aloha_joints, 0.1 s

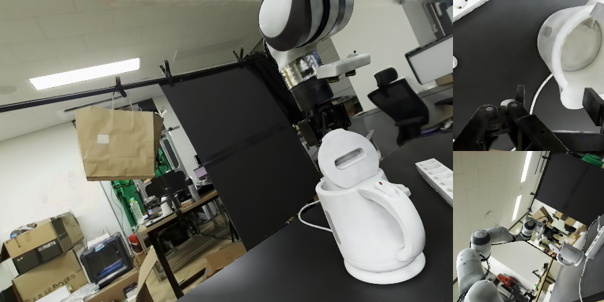R joints 19 33 -12 -92 8 124 -4, 683 114 218, 0 0 -100, -14 99 0, 67. Camera 307 507 326, 93 -37 0, -34 -84 -42
[0.335, 0.583, -0.206, -1.599, 0.142, 2.169, -0.068, 0.75]

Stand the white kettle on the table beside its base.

[0.338, 0.574, -0.207, -1.615, 0.141, 2.176, -0.064, 0.72]
